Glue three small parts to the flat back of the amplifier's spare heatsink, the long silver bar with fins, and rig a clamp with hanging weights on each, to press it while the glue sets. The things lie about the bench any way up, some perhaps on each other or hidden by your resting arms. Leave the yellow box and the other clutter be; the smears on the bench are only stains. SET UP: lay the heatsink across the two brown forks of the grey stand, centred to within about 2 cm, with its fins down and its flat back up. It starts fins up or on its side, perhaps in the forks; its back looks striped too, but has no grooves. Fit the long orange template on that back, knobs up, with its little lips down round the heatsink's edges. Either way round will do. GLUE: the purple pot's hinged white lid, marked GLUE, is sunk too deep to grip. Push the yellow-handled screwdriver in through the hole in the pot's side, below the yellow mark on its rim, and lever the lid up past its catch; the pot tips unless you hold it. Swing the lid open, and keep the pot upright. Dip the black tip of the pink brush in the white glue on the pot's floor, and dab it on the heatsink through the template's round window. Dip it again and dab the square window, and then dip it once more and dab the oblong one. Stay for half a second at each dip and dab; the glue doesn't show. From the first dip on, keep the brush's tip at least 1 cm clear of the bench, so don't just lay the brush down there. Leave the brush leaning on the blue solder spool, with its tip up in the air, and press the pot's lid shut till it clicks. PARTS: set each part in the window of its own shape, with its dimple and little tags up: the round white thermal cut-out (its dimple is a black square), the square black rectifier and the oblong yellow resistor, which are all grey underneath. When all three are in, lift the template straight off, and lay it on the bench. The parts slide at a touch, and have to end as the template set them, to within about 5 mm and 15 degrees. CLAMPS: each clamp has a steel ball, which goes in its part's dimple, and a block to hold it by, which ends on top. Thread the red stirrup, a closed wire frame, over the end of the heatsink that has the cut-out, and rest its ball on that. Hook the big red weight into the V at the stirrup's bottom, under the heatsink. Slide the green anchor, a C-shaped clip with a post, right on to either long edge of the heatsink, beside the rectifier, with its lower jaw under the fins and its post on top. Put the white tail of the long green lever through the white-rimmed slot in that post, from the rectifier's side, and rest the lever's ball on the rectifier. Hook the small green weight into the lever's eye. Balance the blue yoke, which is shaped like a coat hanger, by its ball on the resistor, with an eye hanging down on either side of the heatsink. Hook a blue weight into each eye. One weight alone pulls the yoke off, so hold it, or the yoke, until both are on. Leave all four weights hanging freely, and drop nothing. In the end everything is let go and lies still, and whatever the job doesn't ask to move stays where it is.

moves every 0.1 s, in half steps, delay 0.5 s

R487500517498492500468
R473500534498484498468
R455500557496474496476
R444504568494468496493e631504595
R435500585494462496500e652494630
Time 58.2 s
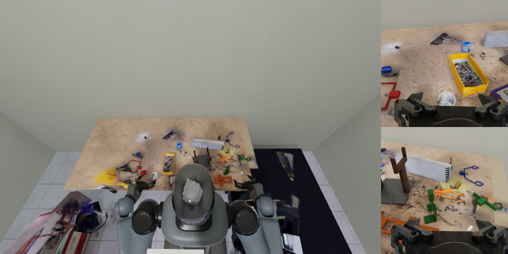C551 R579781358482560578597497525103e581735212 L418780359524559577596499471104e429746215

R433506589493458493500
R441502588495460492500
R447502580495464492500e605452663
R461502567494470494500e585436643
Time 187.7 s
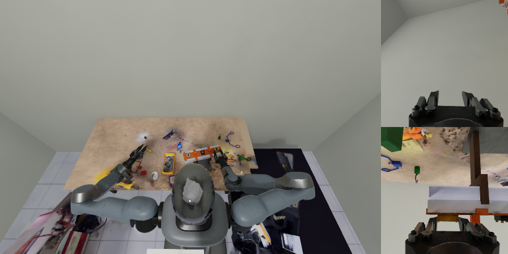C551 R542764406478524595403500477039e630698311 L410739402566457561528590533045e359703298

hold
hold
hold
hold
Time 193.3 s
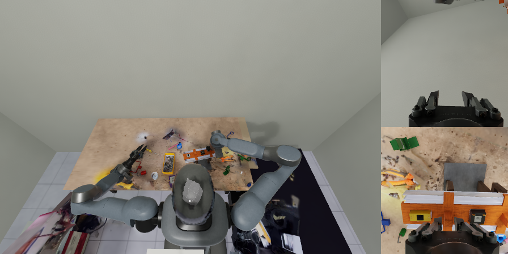C551 R529765403490594534403498477016e613676338 L410739402566457561528590533045e359703298

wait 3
R500498500
R500496500
R500494500
R500490500
R500492500
R500494502
Re498490500
hold
hold
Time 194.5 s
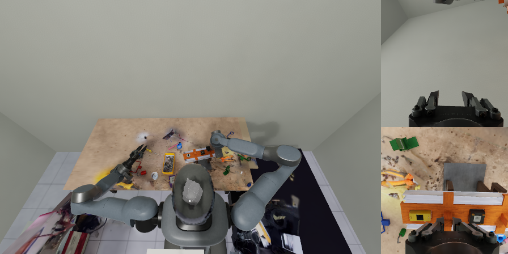C551 R529765403490594534403498477016e613676338 L410739402566457561528590533045e359703298

hold
hold
hold
hold
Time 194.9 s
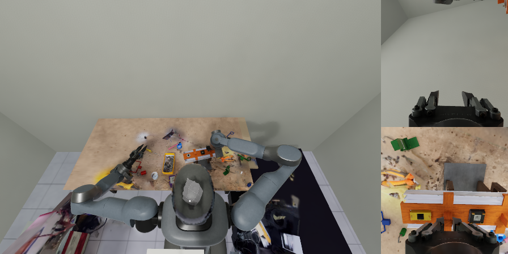C551 R529764403490594534403498477016e613675338 L410739402566457561528590533045e359703298

R500496500
R500494500
R500492500
R500490500
R500488500
R500486500
R500482500e496478496
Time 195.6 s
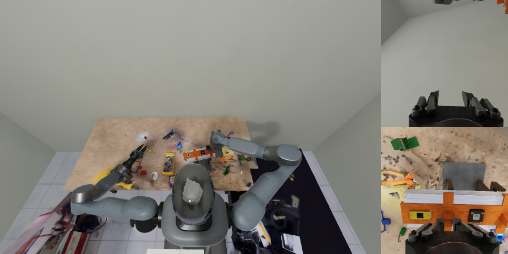C551 R529763403490594534403498477016e613674338 L410739402566457561528590533045e359703298

R500480500e496476496
R500466502
R500454500
R504454522502502502490
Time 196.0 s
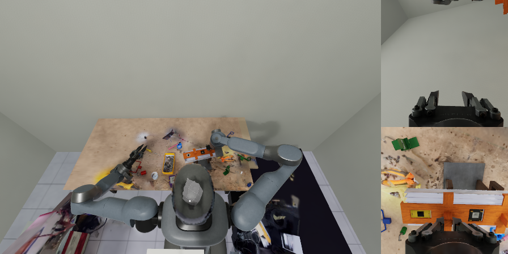C551 R529761403490594534403498477016e613673337 L410739402566457561528590533045e359703298

R507466541504504504490
R511480569503510508490
R513484587503512512490
R519496614503512512490
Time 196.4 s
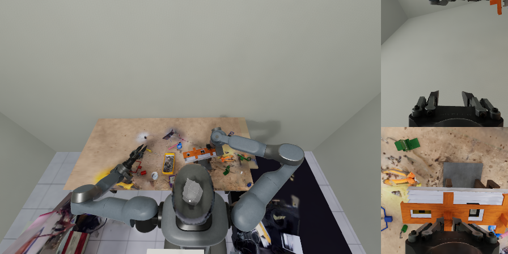C551 R529755402490594533403498477016e612669336 L410739402566457561528590533045e359703298

R522504630503514514490
R517524636505508510490
R519538636507502507490
R510562621508494503490
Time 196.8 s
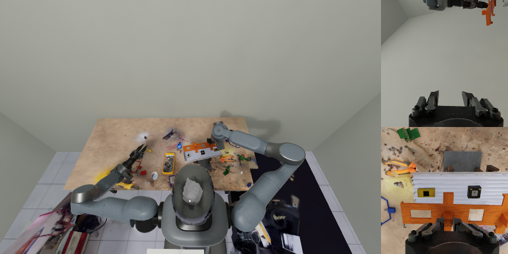C551 R530750414487592536402493482016e611669338 L410739402566457561528590533045e359703298

R511572615510490499490
R506582601508484495490
R506584595506484494490e434528547
R512594579503484492490e426524546
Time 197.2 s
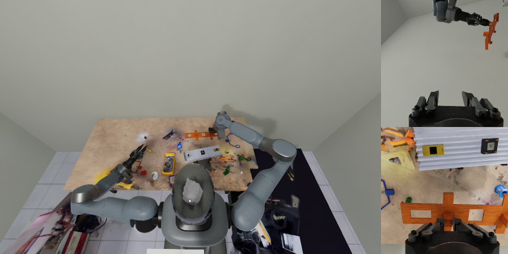C551 R532754440481590540402487484016e605674345 L410739402566457561528590533045e359703298

R523602568499482488490
R527616540491482485490
R531626518485482485490
R532616507487486485490
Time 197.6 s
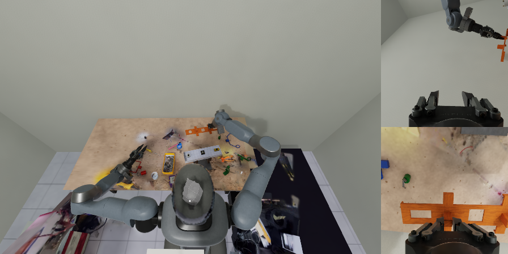C551 R532769462477587544405490471016e594683355 L410739402566457561528590533045e359703298

R532602505489490487490
R522572504494496494490
R516550505
R510522505
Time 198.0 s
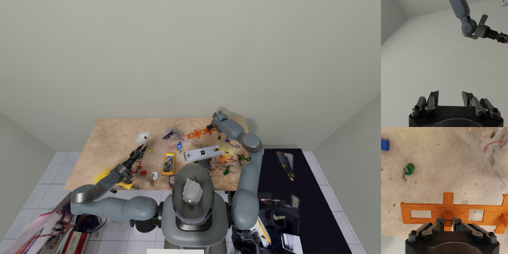C551 R533791470478591536410495457016e578691362 L410739402566457561528590533045e359703298

R502510500e488500503
R500500500500500500515
R504498500500498498515
R502500500500498498514
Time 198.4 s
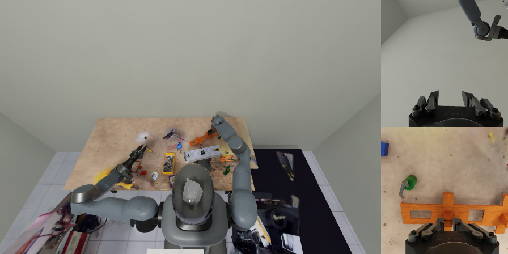C551 R537807470482593531412498453016e566700366 L410739402566457561528590533045e359703298

R502500500500500498505
hold
hold
hold
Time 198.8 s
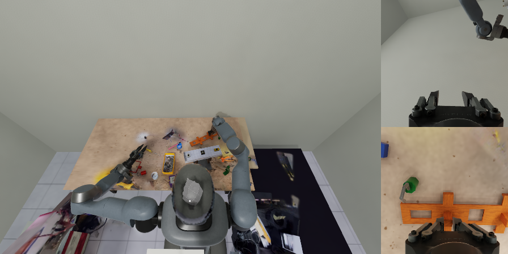C551 R537808470482593531412498453025e564701366 L410739402566457561528590533045e359703298

hold
hold
hold
hold
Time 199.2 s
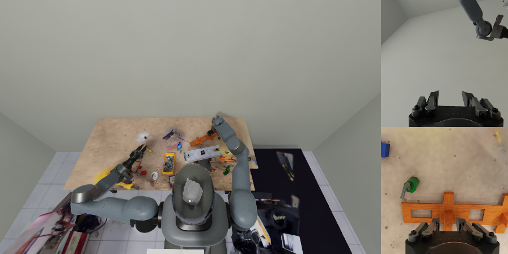C551 R537808470483594531412499453030e567699365 L410739402566457561528590533045e359703299

hold
R500492498506500504500 L505518514494498504494
R502484496511500507500 L510538529487498509494
R503478490515500509500 L517556543483496513500
R493474485517498511500 L518566554481494515500
R491470481521496514500 L521576558479494516500
R495468482523498514500e575464470 L521580560476494518500e507524515
R494474479519498512500e558472473 L519580558474494520500e505520508
R493478481515498509500 L518576554472492518500
R497488490509498507500 L514576547470492520500
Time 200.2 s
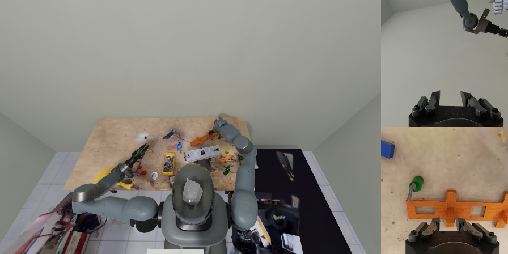C551 R539804470478588541411500454030e578694363 L413750410568470567520595523040e360705301

R496496496 L517572541468492524500
R494498500 L510558527466490523500
L509546513466490521500
L506540504468492520500
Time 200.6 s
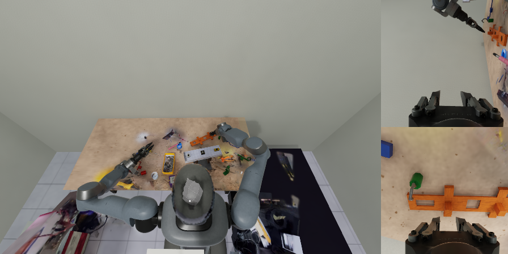C551 R539798468471579554412499453030e589690358 L417768422566493574506600504040e361707303

L508536503468492520500
L496534502466490519500
L494530502467490517500
L482530501465490517500
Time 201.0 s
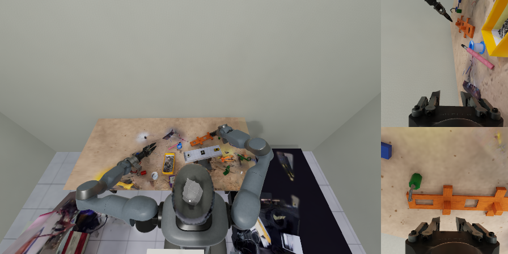C551 R539797467470578555412499453030e592689356 L418782427559524577489597479040e361705304

L474530498465488517500e502504504
L462526497463486517500e503506508
L455528488461486515500
L444520477461486515500
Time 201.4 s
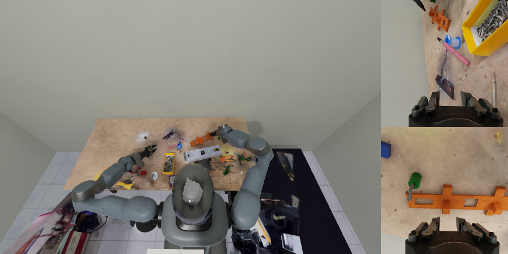C551 R538797468470578555412499453030e592689356 L417791427549551571478586454040e360702302

L438512469459486517500
L438502447458488519500
L437492433458490519500
L433486412456492521500
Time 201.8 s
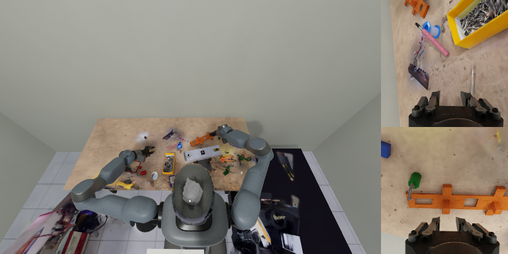C551 R538797468470578555412499453030e592689356 L409799424535575556474566429040e360702304

L431482404456492521500
L441482413462494519500e498504496
L452488426469494516500e500508500
L468492447477496510500
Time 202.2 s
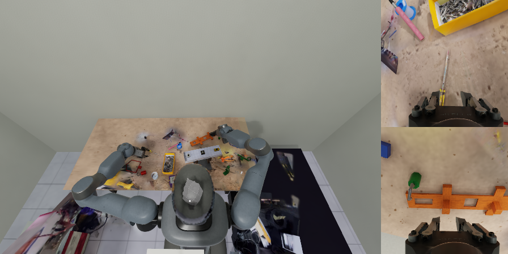C551 R538797468470578555412499453030e592689356 L397801412520593532474536410040e361700306

L475496462481498509500
L487496483492498503500
L494500496
hold
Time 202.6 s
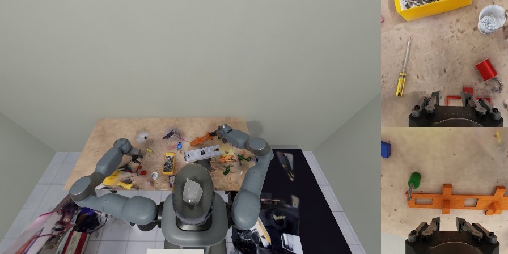C551 R538797468470578555412499453030e592689356 L384797394506600505475506403040e361699306

hold
hold
L500524498
L500544498
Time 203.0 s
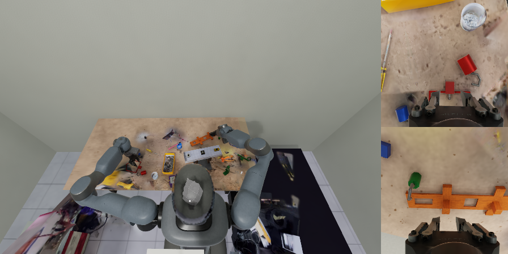C551 R538797468470578555412499453030e592689356 L381797390503600497476498403040e361700307

L500538494
L500530496
L500528500
L502532496
L500520498
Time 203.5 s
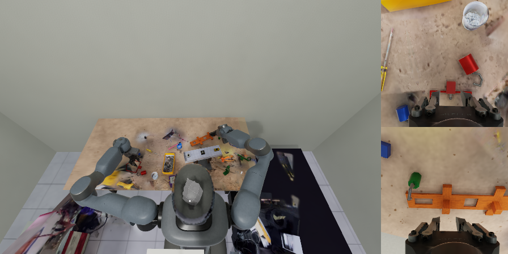C551 R538797468470578555412499453030e592689356 L381801390503600498477499403040e361700307

L500516498
L500516500
L502516498
L500514498
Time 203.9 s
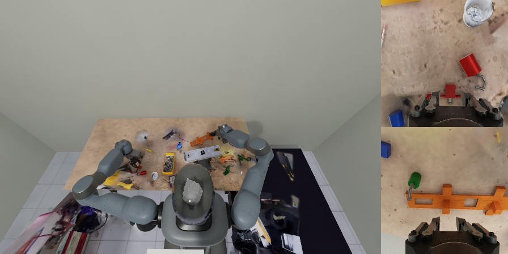C551 R538797468470578555412499453030e592689356 L382806389503600498477498403040e361701308

L500512498
L500510498
L500510498
L500510500
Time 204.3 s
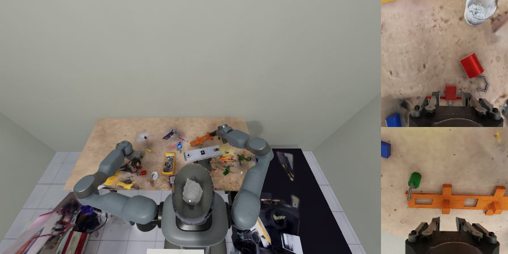C551 R538797468470578555412499453030e592689356 L382809389503600498477498403040e362702309

L500506498498500502460e501494508
L502502500498500502460e502492506
L502498502500500500471
L500500502502500500479
